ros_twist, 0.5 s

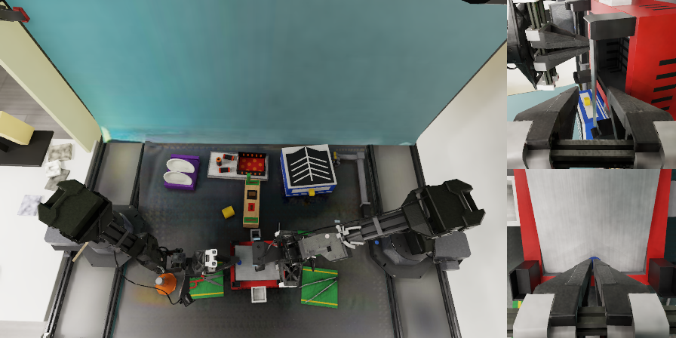R -73 -65 72, -3 29 -96, 100 8 -1, 0. L -82 69 98, 7 -96 -28, -2 28 -96, 27. Camera -232 8 1034, 44 1 -90, 4 -100 1

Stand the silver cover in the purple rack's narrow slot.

right_twist: {linear: {x: 0.000, y: 0.000, z: 0.000}, angular: {x: 0.00, y: 0.00, z: 0.00}}
right_gripper: {position: 0.000}
left_twist: {linear: {x: 0.003, y: -0.027, z: -0.008}, angular: {x: 0.00, y: 0.00, z: 0.00}}
left_gripper: {position: 0.026}
